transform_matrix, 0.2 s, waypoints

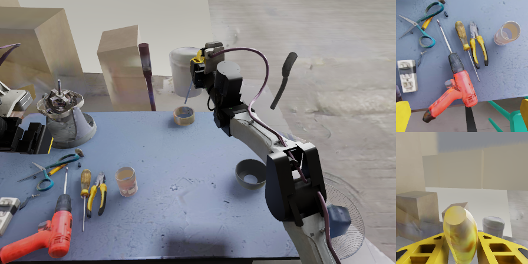R 655 3 330, 88 42 20, 43 -90 0, 23. L 275 351 308, 45 -2 -89, 0 -100 2, 94. Camera -118 -51 709, 76 6 -65, 8 -100 0
right matrix: -0.184 0.431 0.883 0.655 -0.090 -0.902 0.422 0.003 0.979 -0.001 0.205 0.330; gripper: 0.023
left matrix: 0.894 0.001 0.447 0.275 0.011 -1.000 -0.020 0.351 0.447 0.023 -0.894 0.308; gripper: 0.094

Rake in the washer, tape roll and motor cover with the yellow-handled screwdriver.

right matrix: -0.190 0.429 0.883 0.658 -0.091 -0.903 0.420 0.004 0.978 0.000 0.211 0.317; gripper: 0.000
